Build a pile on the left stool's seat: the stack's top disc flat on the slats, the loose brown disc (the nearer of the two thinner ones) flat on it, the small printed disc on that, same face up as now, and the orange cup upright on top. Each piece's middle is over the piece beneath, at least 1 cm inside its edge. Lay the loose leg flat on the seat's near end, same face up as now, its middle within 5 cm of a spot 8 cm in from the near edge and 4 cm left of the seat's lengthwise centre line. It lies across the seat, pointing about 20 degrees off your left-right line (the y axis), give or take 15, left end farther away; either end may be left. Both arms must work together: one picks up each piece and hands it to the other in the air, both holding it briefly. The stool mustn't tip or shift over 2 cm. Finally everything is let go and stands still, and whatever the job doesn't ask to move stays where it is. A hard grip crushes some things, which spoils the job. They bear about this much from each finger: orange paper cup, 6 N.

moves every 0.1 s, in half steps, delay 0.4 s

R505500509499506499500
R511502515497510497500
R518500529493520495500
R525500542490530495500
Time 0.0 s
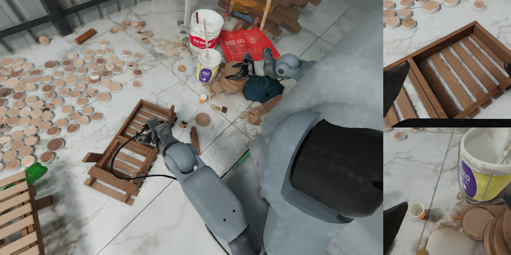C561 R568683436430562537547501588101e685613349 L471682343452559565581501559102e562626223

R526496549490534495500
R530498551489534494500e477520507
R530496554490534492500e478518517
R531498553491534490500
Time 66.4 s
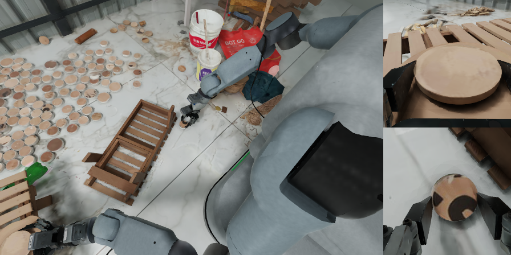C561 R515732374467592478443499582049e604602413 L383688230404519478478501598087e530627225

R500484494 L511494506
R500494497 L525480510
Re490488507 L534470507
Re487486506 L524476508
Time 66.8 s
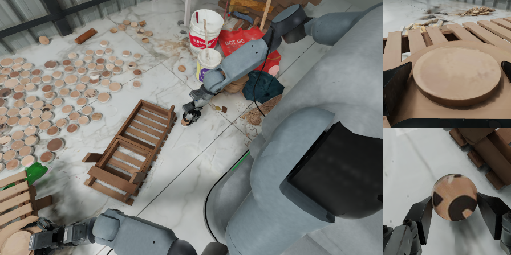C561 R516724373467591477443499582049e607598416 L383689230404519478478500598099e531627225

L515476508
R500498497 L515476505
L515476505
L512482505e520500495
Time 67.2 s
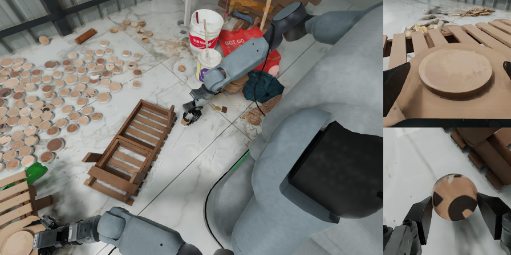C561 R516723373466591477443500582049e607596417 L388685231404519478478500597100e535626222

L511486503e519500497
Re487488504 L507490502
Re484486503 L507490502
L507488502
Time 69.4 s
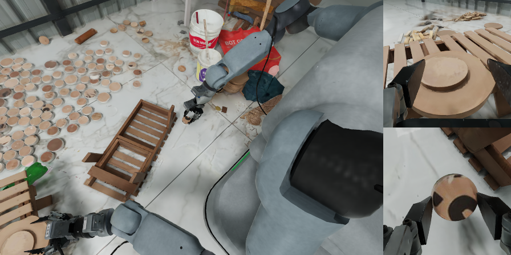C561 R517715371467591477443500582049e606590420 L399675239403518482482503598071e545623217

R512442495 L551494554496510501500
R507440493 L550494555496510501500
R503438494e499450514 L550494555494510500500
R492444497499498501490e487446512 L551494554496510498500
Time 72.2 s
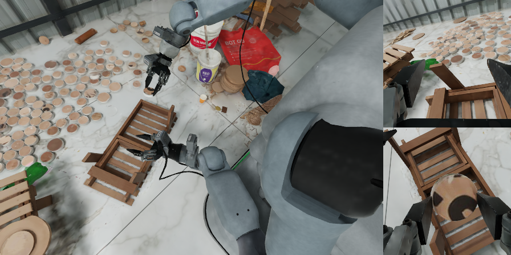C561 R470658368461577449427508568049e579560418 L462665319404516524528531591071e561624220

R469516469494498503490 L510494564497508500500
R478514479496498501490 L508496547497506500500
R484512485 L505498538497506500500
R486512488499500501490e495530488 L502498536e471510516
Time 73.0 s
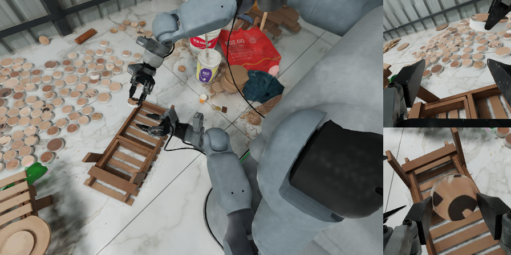C561 R458662356462572442422509562049e568570410 L467663340407517531535536586071e555631230

R494506497 L502500517500504500500
R495506494 L503500519e474502504
R493506493499500501490 L500498518e470504508
R495506494e502520493 L499498517
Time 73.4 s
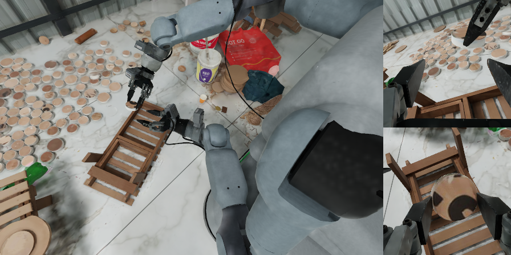C561 R456664354462571441422509562049e567574408 L467663345407517532536537586071e550632233

R497504500e503518497 L501500510
hold
R500500506
R501502507
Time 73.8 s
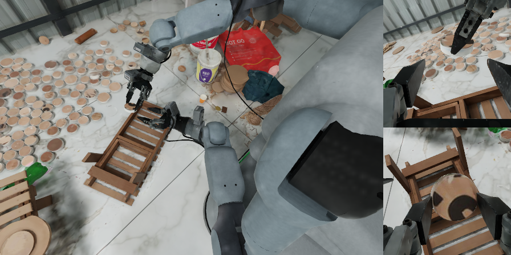C561 R455665352461570440422509561049e567575407 L467662348407517533538537585071e547633234

R501502507
R501502504
hold
hold
hold
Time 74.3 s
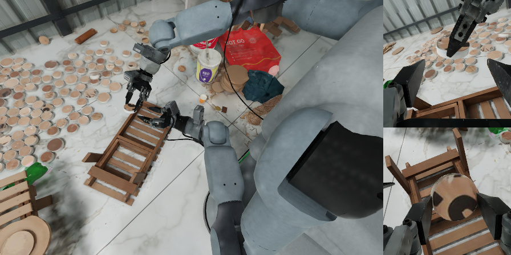C561 R455665351461570440422509561049e567577406 L467662348407517534538537585071e547633235

hold
L491502502
L481504506
L467506511
L460506512499502501500e467504511
L461504511e466502510
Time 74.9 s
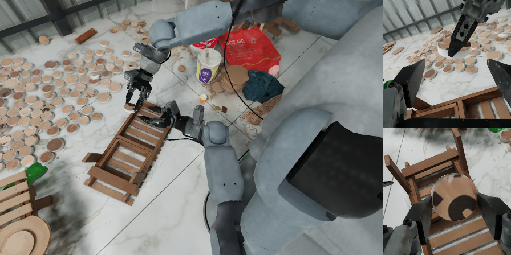C561 R455665352461570440422509562049e567577406 L467663349407517534538537585071e546633235

L477500507
L484502506
L481504506
L480502505
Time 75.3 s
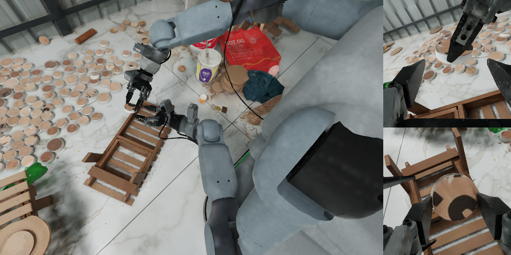C561 R455665352461570440422509562049e567577406 L461664351408518534538537584071e543634237

L481500503
L483502505e480500505
L486500502e479498503
L490498504
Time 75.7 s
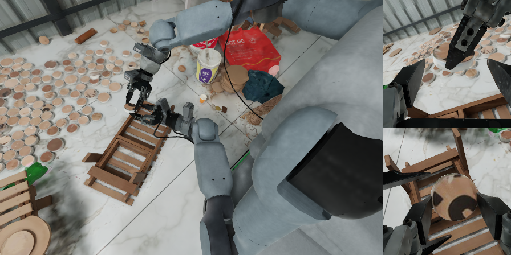C561 R455665352461570440422509562049e567577406 L458665352408518534539538584071e540634238

L490502504
L491500502501500501467
L496500501500500500467
L497500500500500500477
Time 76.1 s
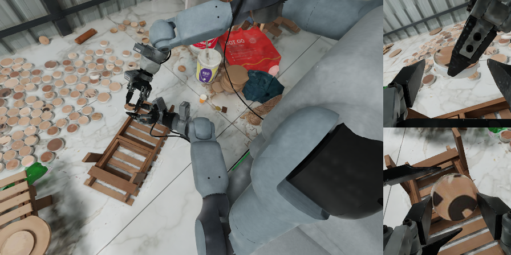C561 R455665352461570440422509562049e567577406 L455665353408517534538538584071e537634239

L497500500500500500489
L497500500500500500489
L499500501500500500489
L500500500
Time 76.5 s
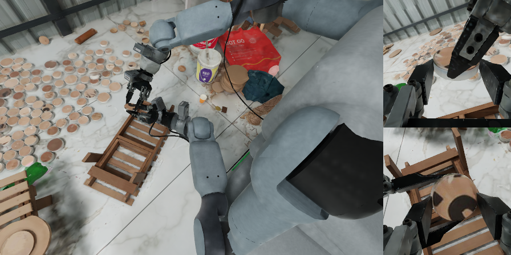C561 R455665352461570440422509562049e567577406 L454665353408517534538538584049e536634240

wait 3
R500500500500500500522
R500500500500500500522 L499500499
R501498501500500500517
R501496501501500499505 L500500500503498500490
R508484515
R511474525
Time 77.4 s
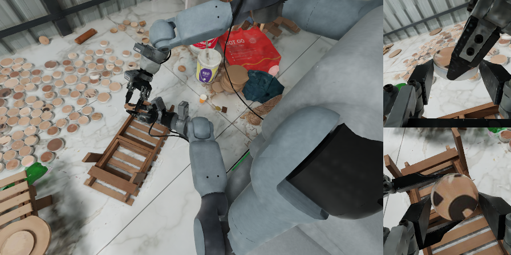C561 R455665352461570440422509562059e567577407 L454665353408517534538538584049e536634240

R519466539e528490526 L499498499501496501490
R522460542503498500500e534490529
R520466552503500500486 L497500497503498500490e487498501
R518476556500500500486 L494500487503496500490e485496495
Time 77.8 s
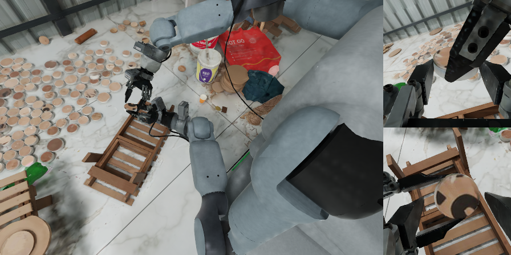C561 R456663353462571441422509562069e568576408 L454665353407517534538537585049e537635240

R522488563503500500490 L486502475
R522494569507500499500 L481506464501496499490
R528500567506500497500 L474510451504492499490
R529504565506500497500 L473508449506492500490
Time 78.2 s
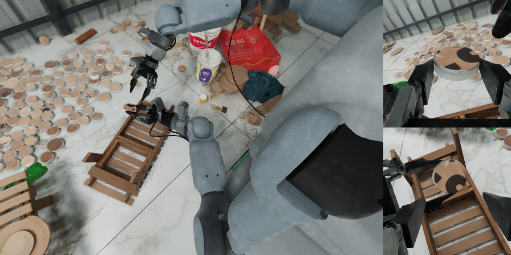C561 R461657362463571441421509561062e574573413 L453665352407516532536536586049e536634240

R535512565507500499500 L473510446504490499490
R537514561507500499500e533506516 L473512446504488499490
R543520553506500497500e535510514 L474510448507488499490
R540520545503500497500 L472512445506488497490
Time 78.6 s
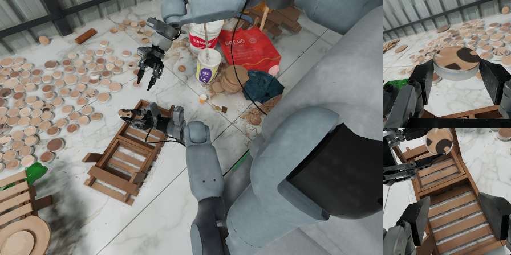C561 R467656375464574443421508561056e579570417 L449666345406516529533534588049e535633236

R543524542506498497500 L472512445504488499490
R547528543507500496500 L472508445506490500490
R549532539506500497500 L473512443506490500490
R548534535507498499500 L472512445504488499490e518498490
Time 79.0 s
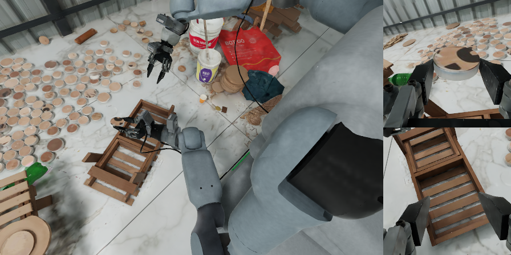C561 R476660388465577446421507561056e586570421 L442668333404516522526529592049e535631232

R551538532506498497500 L474512448504488499490e519500494
R551536529504498499500e538518509 L473512446507488499490
R551538529506500497500e539520508 L474514445506488497490
R550538522 L472512445504488499490
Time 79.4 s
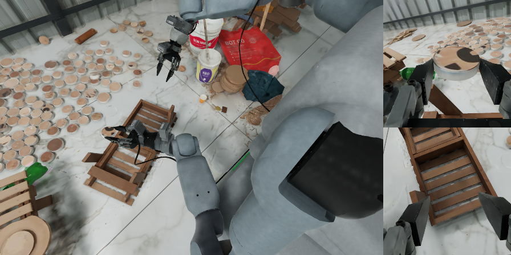C561 R484665395467580450421505561056e592570423 L437669324403515517520525595049e535630229

R547536522504500499500 L473510446504490499490
R550540525506498497500 L473512446504490499490
R551542521506498497500 L474512445506488500490
R551544521 L474512445506488500490
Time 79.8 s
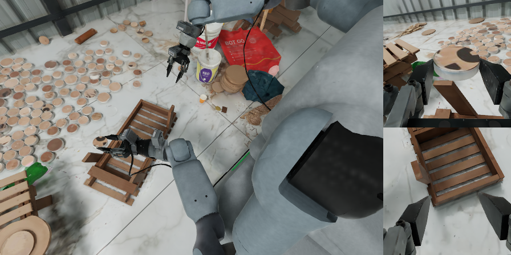C561 R495673402469582452420504560056e599573425 L431671314402515510513521597049e537629227

R554544521504500499500 L473514443504490499490
R553542522506500497500 L472512445506490497490
R553542520506498497500 L473512446506488497490e511500498
R550542520 L473510446506488500490e513502502
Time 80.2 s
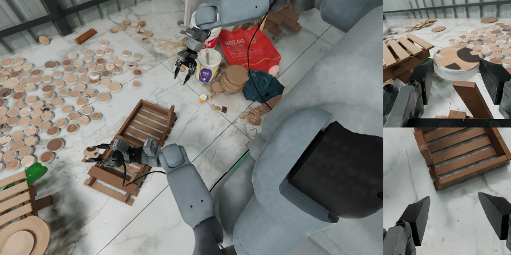C561 R505681407470584455420503559056e605574426 L426672304401515503506516598049e537628225

R553544520503500497500e531520499 L476512444506488500490
R553544525506500497500e531520496 L475514442504488499490
R548542524506500497500 L474512445506488497490
R548540524 L472512445506488497490
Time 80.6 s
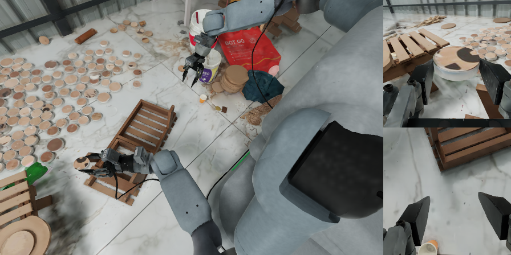C561 R517690411472586458419502559056e612576426 L419674292401515496498511599049e537627224

R551542524506500497500 L473510446504490499490
R557546530507500496500 L474510445506490500490
R550540525 L476510446506488500490
R544536525504500499500 L480512451504490499490
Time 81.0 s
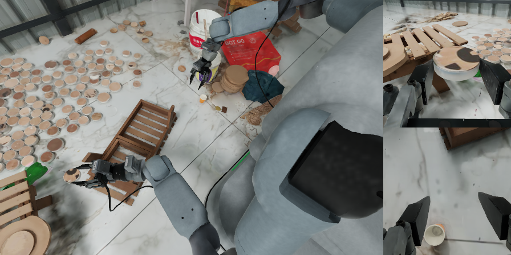C561 R527699415473588460418501558056e617579426 L413676282402517489491507599049e537627223

R534528523 L483508467503494500490
R528520516504502499500 L486504472501494499490
R523518517 L490508477501494499490
R522516512 L490502480e507506507
